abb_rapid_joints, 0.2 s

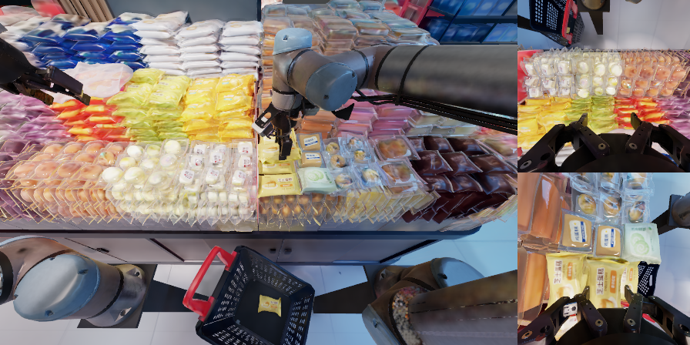R joints 118 -86 101 -104 -90 -68, 385 -67 386, -1 0 -100, -99 -11 1, 72. L joints 71 -126 113 -102 -81 -16, 374 479 569, 46 1 -89, 0 100 1, 88. Camera -44 1 813, 62 1 -79, 1 -100 0
T_ROB_R: MoveAbsJ [117.5,-85.8,100.8,-103.9,-89.9,-67.8], vmax, fine, tool0;
T_ROB_R: g_MoveTo 71.8;
T_ROB_L: MoveAbsJ [71.2,-125.9,113.0,-102.3,-80.9,-16.0], vmax, fine, tool0;
T_ROB_L: g_MoveTo 87.6;

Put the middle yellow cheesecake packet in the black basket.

T_ROB_R: MoveAbsJ [117.7,-86.2,100.8,-104.1,-90.1,-67.7], vmax, fine, tool0;
T_ROB_R: g_MoveTo 71.2;
